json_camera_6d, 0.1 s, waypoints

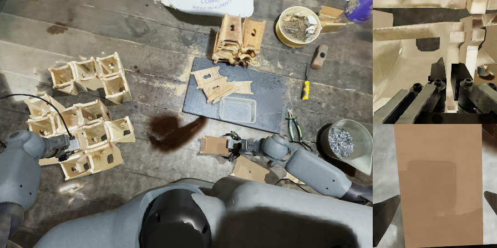R 181 113 1016, -55 7 83, 11 -98 15, 101. L -509 124 905, -4 18 98, 33 93 -16, 7. Camera 1069, 3 -21 -98
{"right": {"position": [0.181, 0.113, 1.016], "rotation": [-0.831, -0.170, -0.530, 0.106, -0.983, 0.150], "gripper": 0.101}, "left": {"position": [-0.509, 0.124, 0.905], "rotation": [0.943, -0.317, 0.099, 0.329, 0.931, -0.159], "gripper": 0.007}}

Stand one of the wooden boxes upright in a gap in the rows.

{"right": {"position": [0.176, 0.113, 1.022], "rotation": [-0.828, -0.168, -0.534, 0.102, -0.983, 0.151], "gripper": 0.101}, "left": {"position": [-0.509, 0.125, 0.913], "rotation": [0.944, -0.320, 0.083, 0.330, 0.930, -0.162], "gripper": 0.000}}
